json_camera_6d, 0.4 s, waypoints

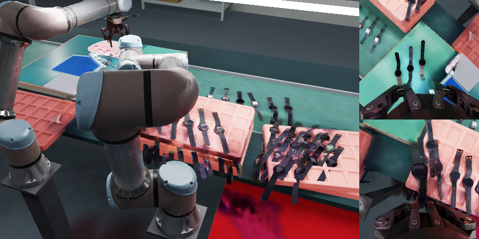R -166 -10 1223, 0 81 59, 100 -2 4, 19. L -326 -393 1634, 0 79 61, -93 23 -30, 60. Camera 940, 0 -79 -61
{"right": {"position": [-0.166, -0.010, 1.223], "rotation": [-0.041, -0.585, 0.810, 0.999, -0.021, 0.036], "gripper": 0.019}, "left": {"position": [-0.326, -0.393, 1.634], "rotation": [0.375, 0.564, -0.735, -0.927, 0.229, -0.297], "gripper": 0.060}}

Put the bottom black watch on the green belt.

{"right": {"position": [-0.107, -0.099, 1.350], "rotation": [0.068, -0.510, 0.858, 0.997, 0.056, -0.046], "gripper": 0.000}, "left": {"position": [-0.326, -0.393, 1.634], "rotation": [0.375, 0.565, -0.735, -0.927, 0.230, -0.297], "gripper": 0.060}}
